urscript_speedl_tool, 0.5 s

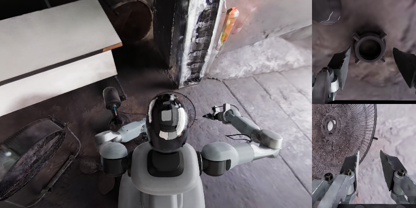R 407 1379 672, -40 83 38, 89 45 -4, 28. L -78 1570 556, 1 100 0, 42 0 91, 57. Camera 1591, 0 87 50, 100 0 0

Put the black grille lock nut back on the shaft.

speedl(in_tool([0.000, 0.000, 0.000, 0.00, 0.00, 0.00]), a=5) # right
rq_move(177) # right
speedl(in_tool([-0.001, 0.001, 0.007, 0.01, 0.01, -0.01]), a=5) # left
rq_move(248) # left
